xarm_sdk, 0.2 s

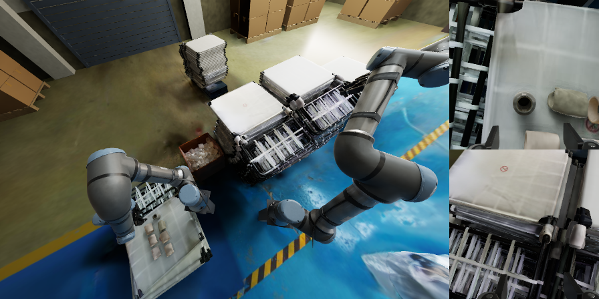R 614 -519 1118, 31 52 -80, 85 -52 0, 60. L -162 693 550, 9 -15 -98, -58 -81 7, 69. Camera -105 3 1592, 49 14 -86, 15 -99 -7
right.set_servo_cartesian([614.0, -519.2, 1117.7, -179.9, -37.3, 58.5])
right.set_gripper_position(584)
left.set_servo_cartesian([-162.4, 692.9, 549.6, 176.1, -9.2, -34.7])
left.set_gripper_position(665)

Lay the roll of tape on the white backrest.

finish()
